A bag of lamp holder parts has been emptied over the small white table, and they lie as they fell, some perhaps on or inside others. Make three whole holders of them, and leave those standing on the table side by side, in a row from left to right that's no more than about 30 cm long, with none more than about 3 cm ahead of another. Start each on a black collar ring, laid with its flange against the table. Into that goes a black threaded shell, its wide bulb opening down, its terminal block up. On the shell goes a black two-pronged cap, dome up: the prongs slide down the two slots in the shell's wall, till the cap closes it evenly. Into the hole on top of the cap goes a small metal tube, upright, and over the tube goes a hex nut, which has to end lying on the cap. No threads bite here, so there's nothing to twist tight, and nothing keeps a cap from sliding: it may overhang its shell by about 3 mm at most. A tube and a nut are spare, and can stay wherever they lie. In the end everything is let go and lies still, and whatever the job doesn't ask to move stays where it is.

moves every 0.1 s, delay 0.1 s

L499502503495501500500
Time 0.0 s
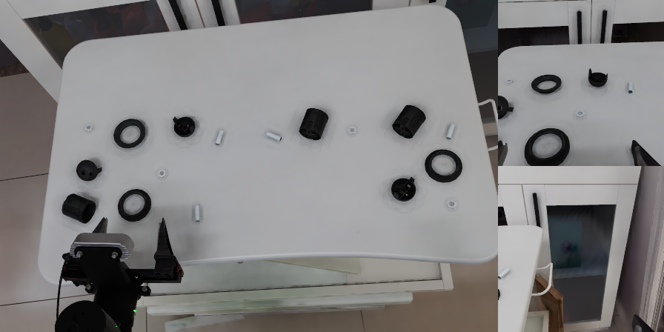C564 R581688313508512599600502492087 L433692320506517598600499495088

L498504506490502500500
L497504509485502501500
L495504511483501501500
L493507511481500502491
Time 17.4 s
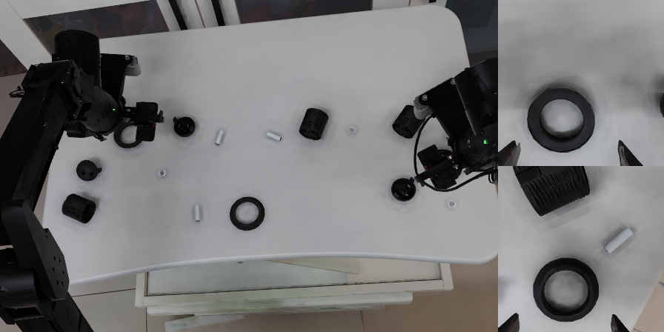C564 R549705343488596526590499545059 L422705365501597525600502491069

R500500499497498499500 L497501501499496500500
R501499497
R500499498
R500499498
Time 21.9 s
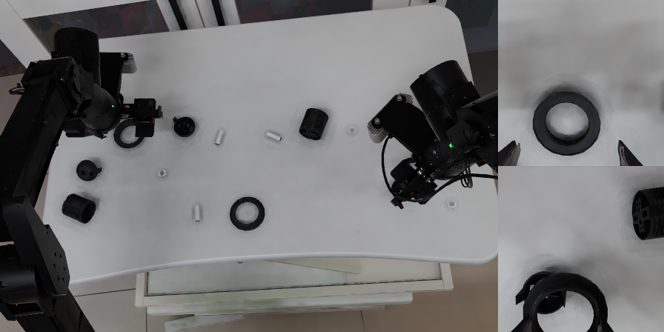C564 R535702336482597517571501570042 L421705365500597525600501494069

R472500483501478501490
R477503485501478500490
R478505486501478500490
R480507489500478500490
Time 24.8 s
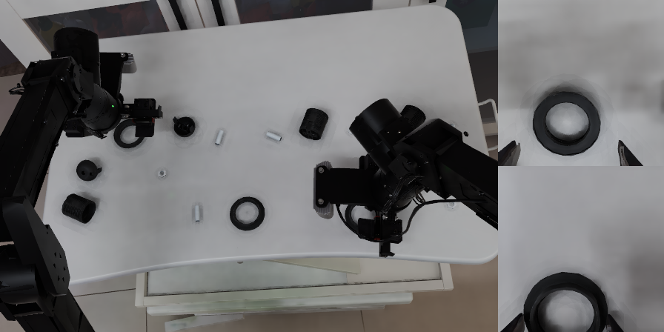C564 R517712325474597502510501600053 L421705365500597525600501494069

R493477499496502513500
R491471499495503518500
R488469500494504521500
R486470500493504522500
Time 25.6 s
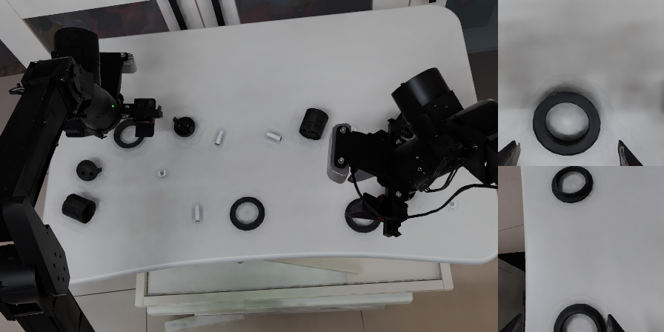C564 R509693326433574496515519597054 L421705365500597525600501494069

R483470503494504522500
R483470503495504522500
R483470502495504522500
R484469503495504522500
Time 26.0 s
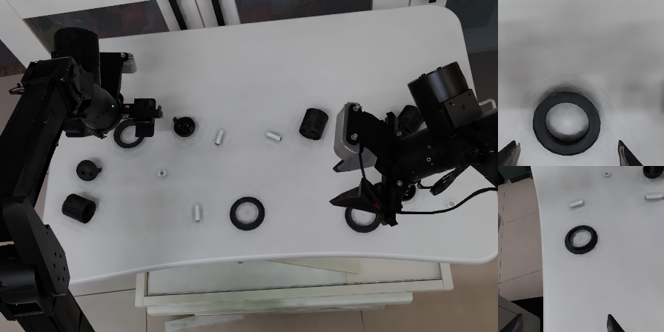C564 R505685327417556496515528595054 L421705365500597525600501494069

R484469504496503522505
R486470504496503522505
R488471503497504522500
R489472502497504522500
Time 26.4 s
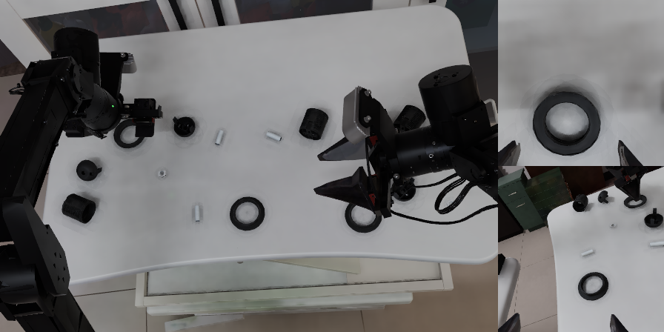C564 R499676328404529499511537592058 L421705365500597525600501494069

R490472502497504522500
R492473500496504522500
R494484499495503517500
R495494500494502512500
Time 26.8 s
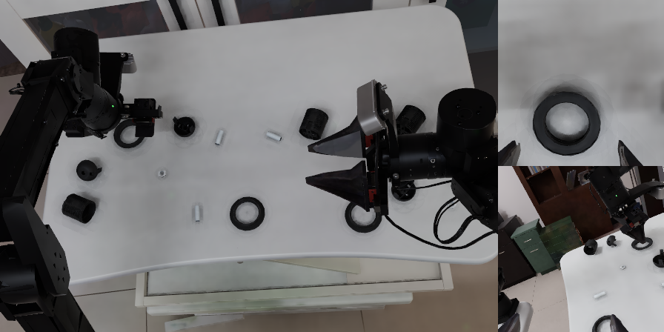C564 R497669328400505503505543590058 L421705365500597525600501494069

R496500501493502508500
R496502501494503507500
R498499501497503505500
R499497502500502503500
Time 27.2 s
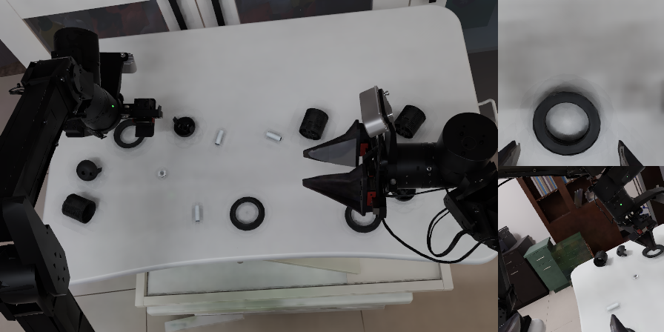C564 R496671328400498503502550587058 L421705365500597525600501494069

R499496503
R499498503
R499498503
R499498503
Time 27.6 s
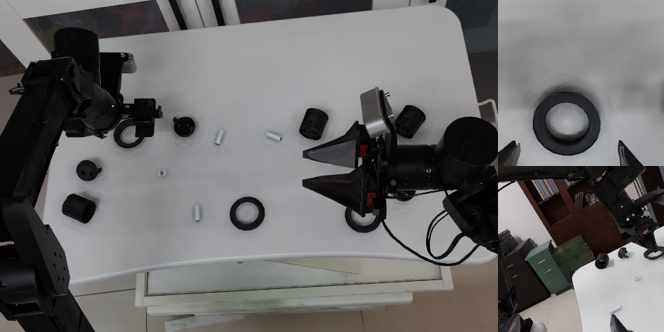C564 R496670327400497504502550587058 L421705365500597525600501494069

R499498503
R499498502
hold
hold
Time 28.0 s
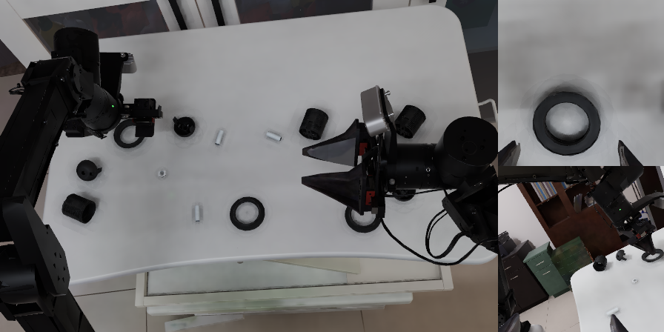C564 R495670328400496505502550587058 L421705365500597525600501494069

hold
L500502501
L499505502501500500500
L498507503
L498508503
L499509502501500499500
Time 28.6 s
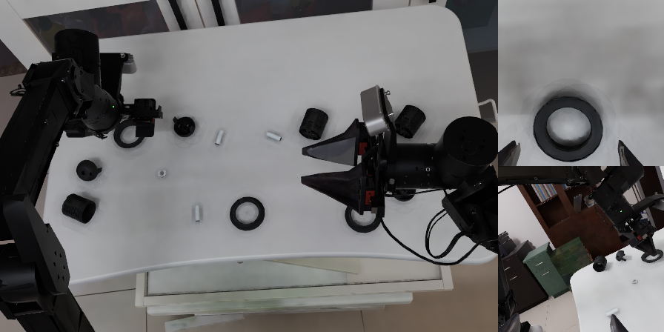C564 R495670328400496505502550587058 L421706366500597526600501495069

L500508501
L500508501
L501509501
L501509501
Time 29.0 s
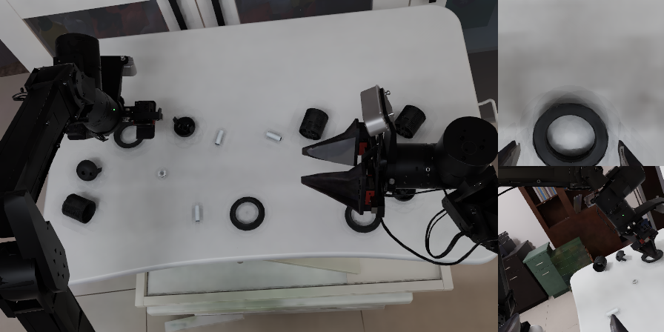C564 R495670328400496505502550587058 L420709366500597526600501495069

L501508500
L501506500499500500500
L501504500
L501502499
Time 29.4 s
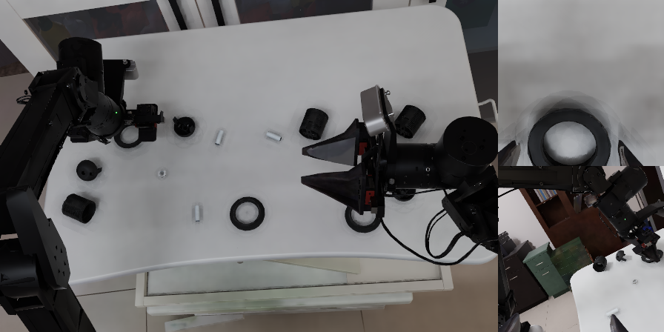C564 R495670328400496505502550587058 L420712366500597525600501495069

L501500500500500500496
hold
L501500500500500500492
L501500500500500499494
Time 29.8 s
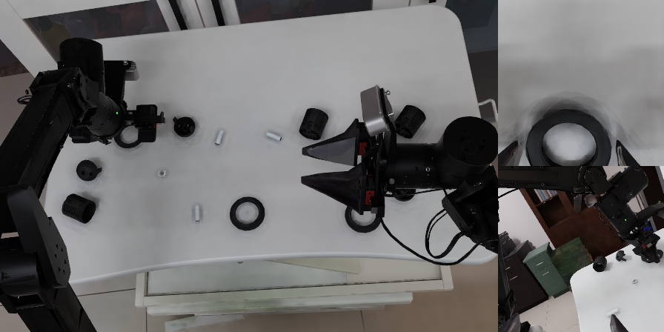C564 R495670328400496505502550587058 L420712366500597525600501495065

L500500500500500500460
L500500500500500500460
L500500500500500500460
L500500500500500500460
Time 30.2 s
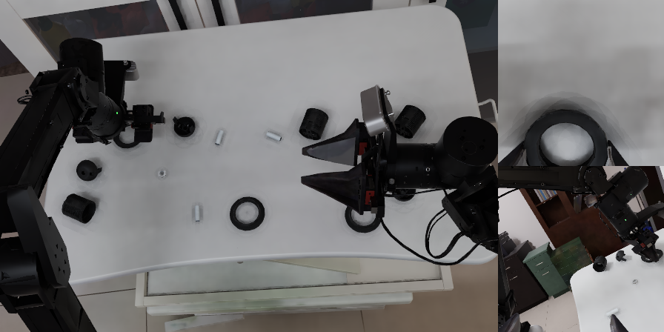C564 R495670328400496505502550587058 L420712366500597525600501495055

L500500500500500500460
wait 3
L503495496498499496490
L506489493497499493490
L517480489496497486490
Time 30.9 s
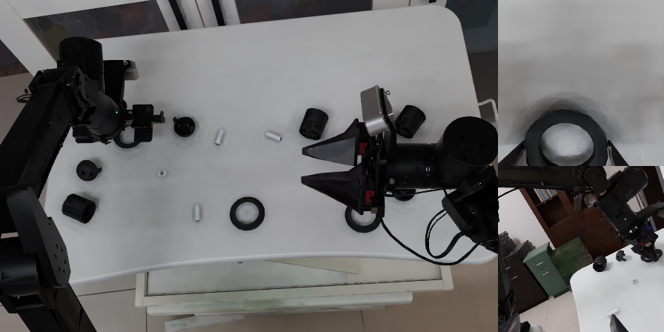C564 R495670328400496505502550587058 L421710365503597523600498496055

L525473485495495481490
L533468483496494478490
L537469481496494477490
L538472481496494477490
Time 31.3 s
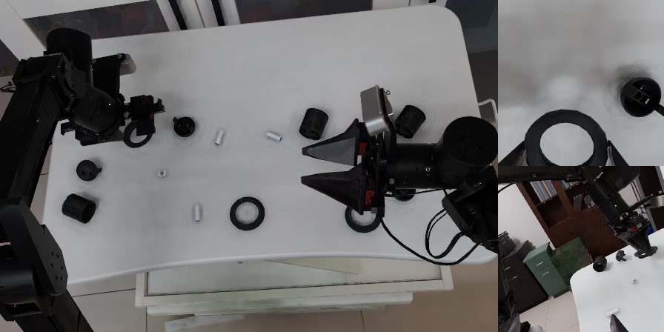C564 R495670328400496505502550587058 L429702361522596519597477503055

L539473481496494477490
L539476482496495478490
L538478481496495479490
L527485486497496484490
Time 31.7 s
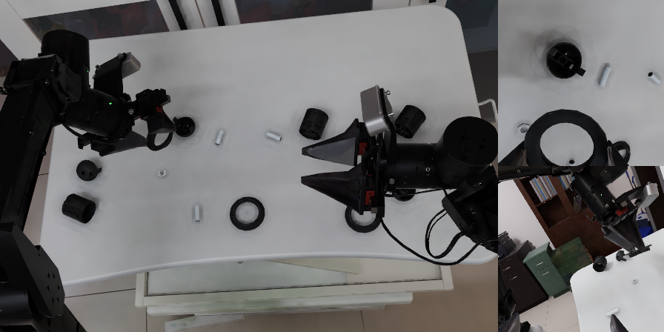C564 R495670328400496505502550587058 L442693354544588517588454512055

L526484487497496484490
L530482485497496482490
L526484488498497485490
L528482488499497484490
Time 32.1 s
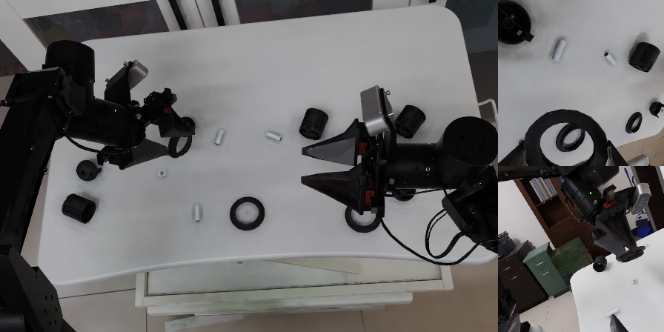C564 R495670328400496505502550587058 L452686348561578516575437520055

L530482487498496483490
L526484489498497485490
L527483489498497484490
L530482486498496481490
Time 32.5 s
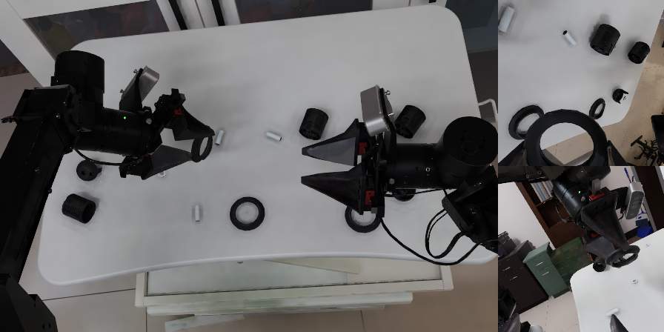C564 R495670328400496505502550587058 L461682344572568517563427527055

L523485490499498485490
L522484492499498484490
L524484490498497482490
L527480487498496478490
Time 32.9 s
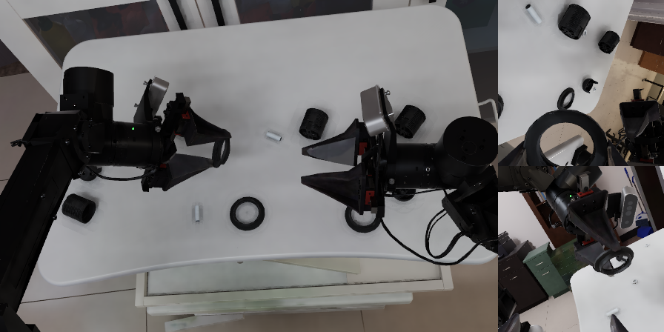C564 R495670328400496505502550587058 L469678339582554519546418533055

L526479489498497477490
L522480491498497477490
L520480491499497478490
L518479491499496478490
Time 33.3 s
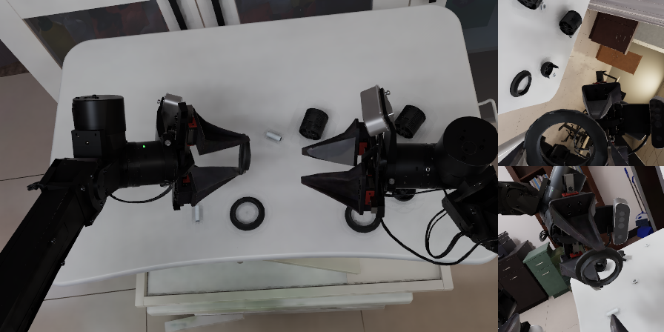C564 R495670328400496505502550587058 L476673335591535522525411538055

L516479492499496477490
L513481492499496477490
L511482491499497479490
L507485494501498485490
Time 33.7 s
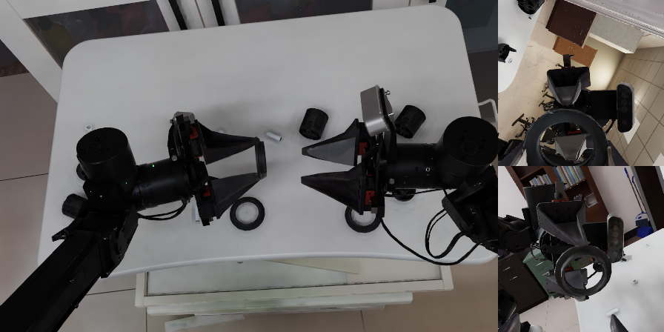C564 R495670328400496505502550587058 L482669332596511527498410543055

L504492497500498490490
L503500497498499494490
L504503496496499495490
L504504496497499495490
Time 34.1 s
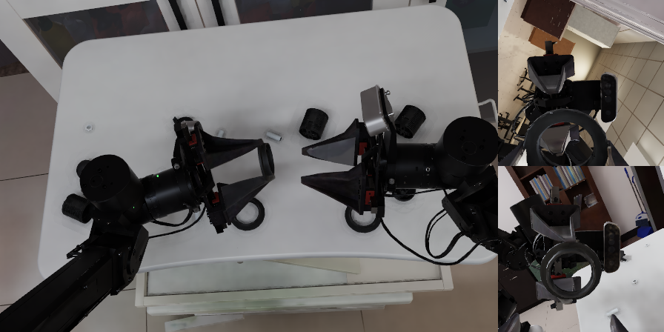C564 R495670328400496505502550587058 L483667330596500529486412545055

L503505497497499495490
L503504497497499495490
L502501498499500496490
hold
